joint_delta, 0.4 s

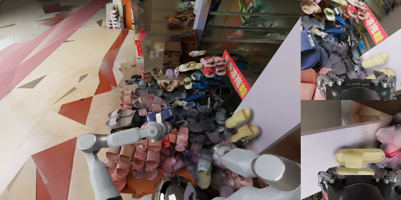R joints -82 -71 18 131 -56 16 -51, 439 -529 390, 56 -72 -42, -6 47 -88, 102. L joints 153 54 -133 -112 -154 3 -49, 515 -139 460, 56 -68 -47, -29 -69 66, 101. Camera -59 70 1263, 69 2 -72, 5 -100 1

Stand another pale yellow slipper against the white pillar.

done
